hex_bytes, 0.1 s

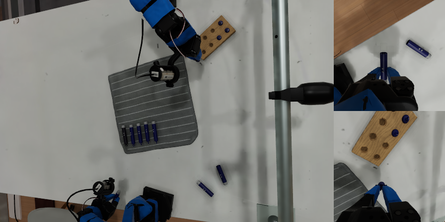R -120 586 100, 20 94 -28, 95 -25 -18, 5. L -414 620 -330, -3 100 0, -90 -3 44, 11. Camera 665, -34 94 -7, 94 34 0

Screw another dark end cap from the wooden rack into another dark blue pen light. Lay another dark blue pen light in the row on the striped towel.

7C77E57F17DC7B77DEFFF7F48008038077F9A70FFF
